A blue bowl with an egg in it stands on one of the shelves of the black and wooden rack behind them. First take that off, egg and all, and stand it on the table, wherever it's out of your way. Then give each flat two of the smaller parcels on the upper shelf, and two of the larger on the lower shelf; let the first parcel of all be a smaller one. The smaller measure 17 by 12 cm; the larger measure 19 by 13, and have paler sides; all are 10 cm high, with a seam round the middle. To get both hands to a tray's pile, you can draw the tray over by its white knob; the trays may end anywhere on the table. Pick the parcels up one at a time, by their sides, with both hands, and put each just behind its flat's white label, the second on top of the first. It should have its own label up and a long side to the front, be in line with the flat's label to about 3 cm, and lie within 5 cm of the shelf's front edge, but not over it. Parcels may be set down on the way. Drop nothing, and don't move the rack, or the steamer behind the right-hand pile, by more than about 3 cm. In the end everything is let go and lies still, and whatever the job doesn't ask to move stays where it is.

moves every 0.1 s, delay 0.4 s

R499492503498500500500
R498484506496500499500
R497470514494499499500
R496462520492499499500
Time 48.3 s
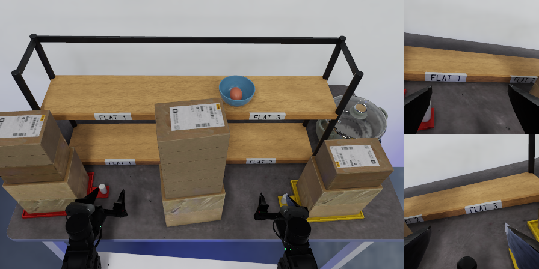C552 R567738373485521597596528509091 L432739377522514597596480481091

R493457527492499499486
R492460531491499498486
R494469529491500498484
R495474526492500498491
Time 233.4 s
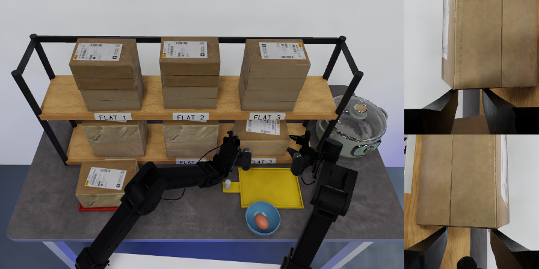C552 R591748435453537580500409542050 L540744435537529588504594467028

R509500503501502497500 L494500501500499501500
R507501503501502498500 L494500502
R506500503 L496500502
R505500503 L498500501
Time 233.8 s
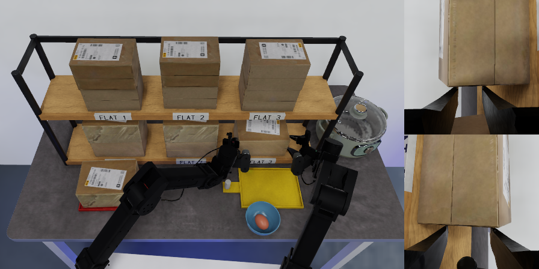C552 R591749435453538580499410543050 L540745434538530588503594467028

R505499503
R505499503 L498500501
R505499503
R503499502
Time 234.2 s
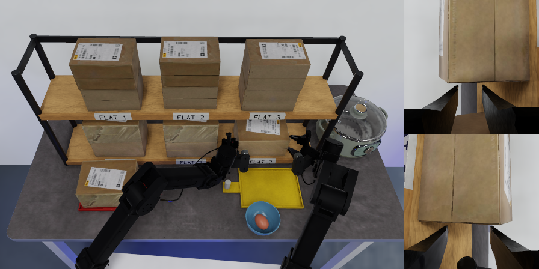C552 R592749436454538580499410543050 L539745434537530588503594467028

R502500501
hold
hold
hold
hold
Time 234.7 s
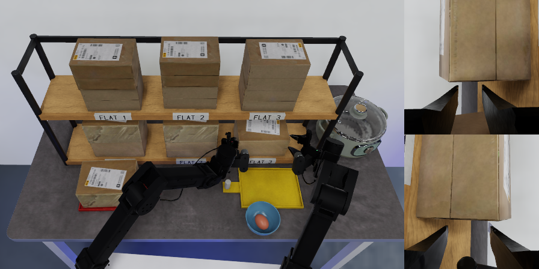C552 R593749436455538581498409542050 L539744434537530588503594467028

R500495495 L493498493499501501500
R501490489501502499500 L487495487498503502500
R498485484501503499500 L481490482497504503500
R496483482501503499500 L478489479497506503500
R490484483501503500500 L475491478496506503500
R485488484 L474492480496506503500
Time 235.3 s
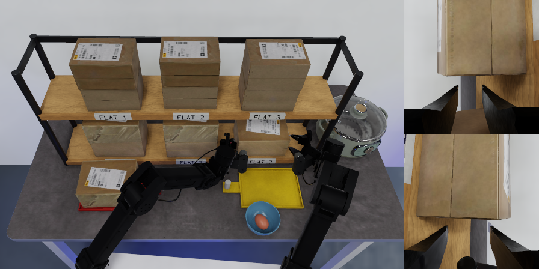C552 R594748435456538581498409542050 L536745432537532587501594465028

R478491487500502500500 L471493484496506503500
R474493489 L470493486496506503500
R472495491 L468495488496506502500
R471496492500502500500 L468495490496506502500
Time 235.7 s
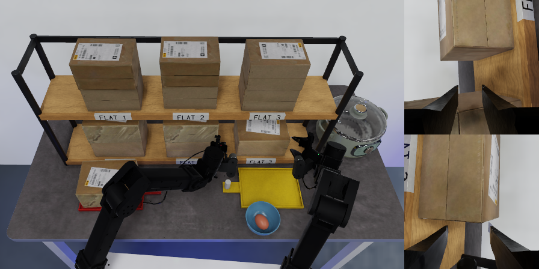C552 R592742428460537583498408540050 L527740424540537584495592461028

R471498493 L468496491497505502500
R471498494 L468496492497505502500
R470499494500501500495 L467496492497505501500
R470499493501500500495 L467495493497505501500
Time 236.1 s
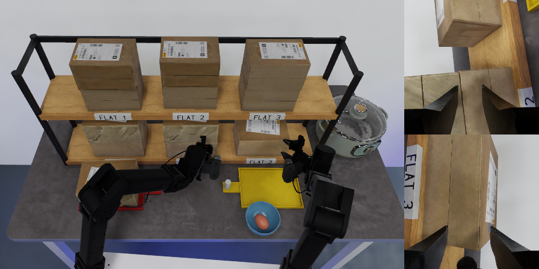C552 R581740424460538584497408540050 L514737419544543579490590457028

R470500493501500500495 L467495493498505501500
R469500494 L467496493498504501500
R469500494 L468497492498504501500
R470500493 L468496492498504501500
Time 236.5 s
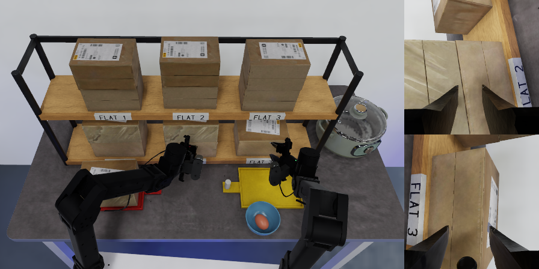C552 R570740421461539584497409540047 L500735417547546575486588455028

R470500493500501500500 L467496492498504501500
R470500493 L467497492499504501500
R470500492501500501495 L467498491499504500500
R470500492501500501495 L468497491499504500500
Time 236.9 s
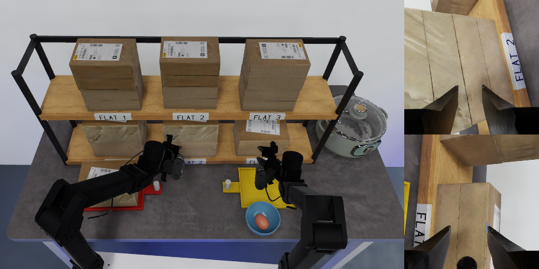C552 R558742418461539583495409540044 L486733414548548573484587453028

R470499492 L468496490499503500500
R469500491 L468497490
R470501490501500501500 L468499489
R470500490 L468499489
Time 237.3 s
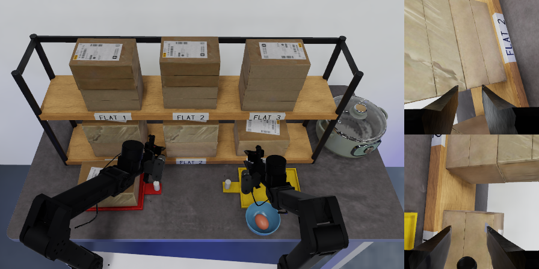C552 R546743414460540583494409541041 L472732412549549572482586453028

R470499490502500501495 L468499488500502500500
R469499490502500502495 L468499488
R470500489502501502495 L468499488501502499500
R470499489 L469499488
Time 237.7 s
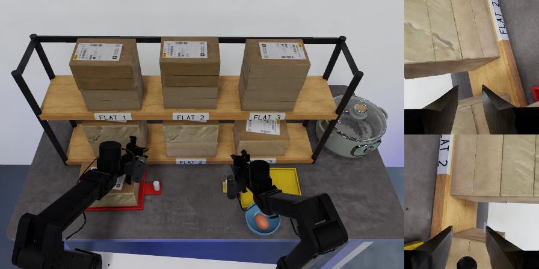C552 R533744410459540582493409540039 L458730409549549572482586453028

R469498489502501502500 L470499487502502499500
R469498489502500502500 L469500486502501499500
R469498488502500503500 L469501486502500499500
R468498487502501503500 L470501486502500499500
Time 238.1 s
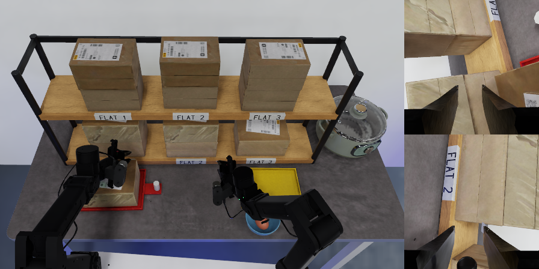C552 R521746405458539582492408539033 L444729405549548573482587454028

R468498487503501503495 L470502485503500499500
R468498486503501503495 L470502485503500498500
R468498486502501503500 L471502485503500498500
R468497485502501503500 L472503485504500498500
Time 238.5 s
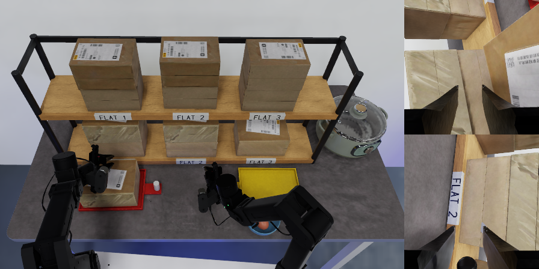C552 R509747400457538582492408538033 L430730401546546575484588456028

R468498485503502503500 L473506484504500497500
R468499484503502503500 L474507484504500497500
R469498484503502504500 L476508484505499497500
R469498483503501504500 L477509484505499497500
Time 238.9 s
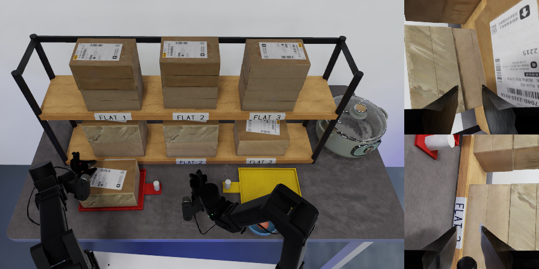C552 R496749393456536582492407536028 L417730396544543579486590459028

R469499483503501504500 L480511484505499497500
R469499482503501504500 L483513484505499496500
R469499482503502504500 L488517483505499496500
R471499483502502504500 L491519483505499496500
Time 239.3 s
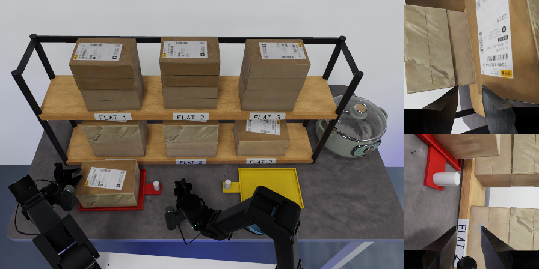C552 R484750387456533584493406533028 L405734390541538583490592463028

R482499489501502503500 L496512489504500497500
R486499491501502503500 L499510491504500497500
R486500491502502502500 L501510491504500497500
R485500490 L501512491503500497500
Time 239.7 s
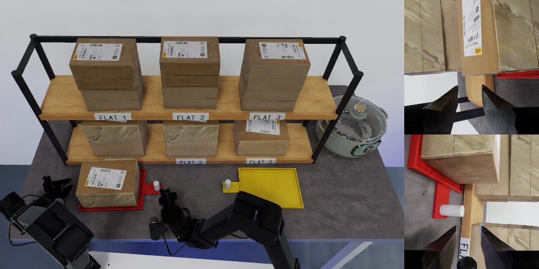C552 R472751379455529585495405530028 L397740384539532586495594467028

R488499492501500503500 L501508493503500498500
R493498496 L502504495502500498500
R494498496 L502503496502500498500
R493497496501501503500 L502504496502500497500
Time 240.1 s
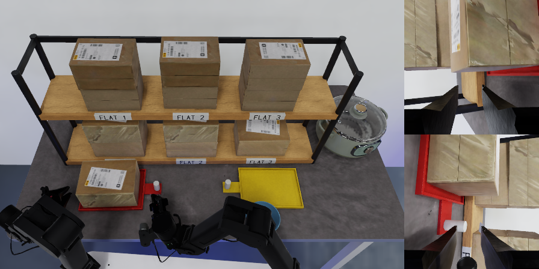C552 R465752375456527586496404528028 L395746380538529588497595470028

R493498495 L503504496502500497500
R493499496 L503504496502500497500
R493498496 L502504496502500498500
R494498496501501502500 L502503496
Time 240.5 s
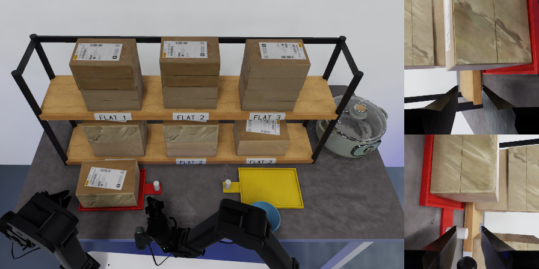C552 R462752373455526586497404528028 L395749378538527589498596472028

R497499497 L503500498
R499499499 L503498499501500497500
R499497500 L503498499501500497500
R499497500 L503498499501500497500
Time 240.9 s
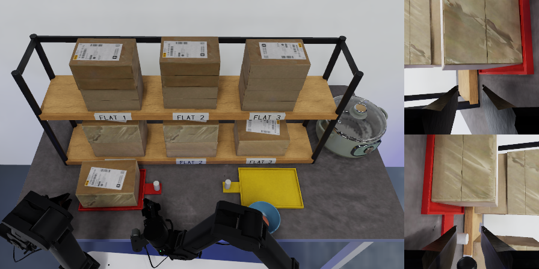C552 R460752372455525586498404527028 L395751377537526589498596473028

R499497500 L503498500501500497500
R500498500 L502499500
hold
hold
